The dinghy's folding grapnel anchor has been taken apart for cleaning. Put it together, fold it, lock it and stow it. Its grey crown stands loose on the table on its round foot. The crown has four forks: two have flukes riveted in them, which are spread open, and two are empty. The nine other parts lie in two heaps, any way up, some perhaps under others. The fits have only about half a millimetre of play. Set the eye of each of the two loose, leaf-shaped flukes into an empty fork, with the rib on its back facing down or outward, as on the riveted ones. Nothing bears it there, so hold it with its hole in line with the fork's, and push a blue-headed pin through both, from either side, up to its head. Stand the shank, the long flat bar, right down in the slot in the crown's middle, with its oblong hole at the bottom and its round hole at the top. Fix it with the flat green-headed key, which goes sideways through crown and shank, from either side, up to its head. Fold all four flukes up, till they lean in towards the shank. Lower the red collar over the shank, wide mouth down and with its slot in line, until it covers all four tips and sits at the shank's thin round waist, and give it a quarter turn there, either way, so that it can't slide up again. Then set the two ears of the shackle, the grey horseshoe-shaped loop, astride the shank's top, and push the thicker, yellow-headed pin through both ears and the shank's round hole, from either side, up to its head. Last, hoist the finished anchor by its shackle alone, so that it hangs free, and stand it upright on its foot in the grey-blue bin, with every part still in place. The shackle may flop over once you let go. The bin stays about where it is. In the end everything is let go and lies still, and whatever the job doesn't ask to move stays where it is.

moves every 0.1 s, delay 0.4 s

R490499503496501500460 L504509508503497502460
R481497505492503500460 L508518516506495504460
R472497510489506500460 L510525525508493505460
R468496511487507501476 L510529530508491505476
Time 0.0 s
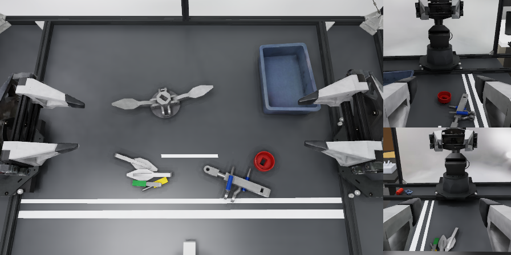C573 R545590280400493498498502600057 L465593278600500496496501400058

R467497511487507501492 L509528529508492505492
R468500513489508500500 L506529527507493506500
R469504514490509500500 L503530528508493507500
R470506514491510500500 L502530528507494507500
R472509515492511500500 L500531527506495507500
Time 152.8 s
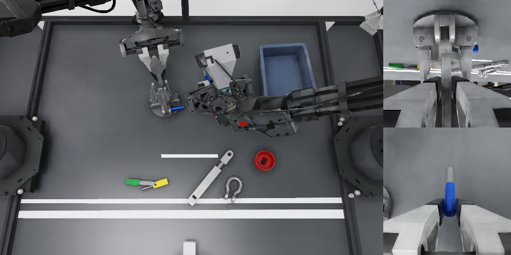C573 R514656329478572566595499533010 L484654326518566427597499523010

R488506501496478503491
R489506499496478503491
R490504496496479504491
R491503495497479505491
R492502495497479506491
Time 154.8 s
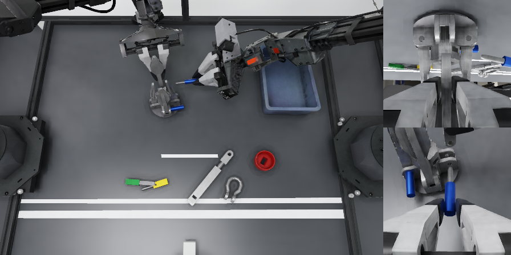C573 R504659330415550483489513598010 L484654326518566427597499523010

R493510499497498504491
R492509498497500503491
R492509498497501502491
R492509496497500502491
R491508495497500501491
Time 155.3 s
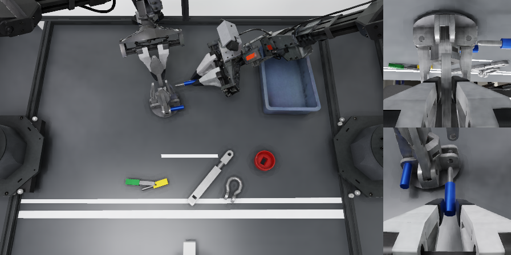C573 R503664331413541474477513597010 L484654326518566427597499523010

R492505495
R493503495
R495503496
R495503496
R495504496
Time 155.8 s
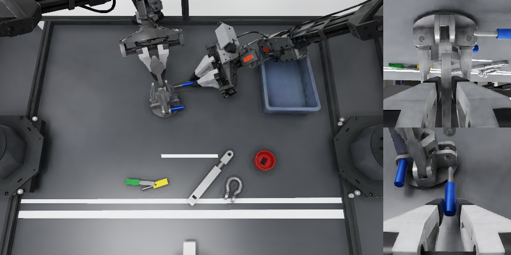C573 R502666331412541474478513597010 L484654326518566427597499523010

R495504497
R495501497
R497501497
hold
hold
hold
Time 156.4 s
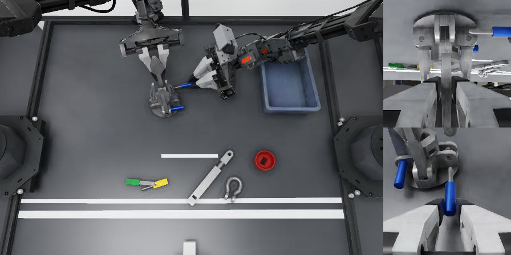C573 R501667331412540474478514597010 L484654326518566427597499523010

hold
R502501500500500501491 L501503498
R502501500 L501505495501500500491
R503501501500500502491 L501506494
R504501502 L501504494
R504502501 L502504495
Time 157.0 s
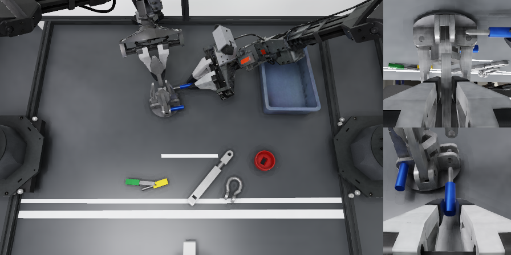C573 R501667330412539474478515596010 L484655326518566427597499523010

R504502502 L501506496
R504503502 L501507497
R504503502 L501506498
R503502501 L501504498
R503502501 L501503497
